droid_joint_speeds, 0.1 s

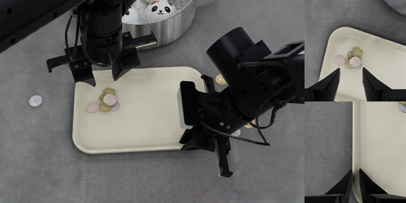R joints 32 102 55 -23 -26 -53, 267 -51 21, 1 52 -85, 100 -2 0, 10. L joints -33 126 110 -71 -7 -49, 374 80 71, 7 7 -100, 28 -96 -5, 33. Camera -33 31 620, 54 -4 -84, -8 -100 0

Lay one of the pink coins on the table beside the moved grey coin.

[0.00, 0.00, 0.00, 0.00, 0.00, 0.00, 0.97, -0.05, 0.07, 0.09, -0.05, 0.02, -0.06, 0.65]
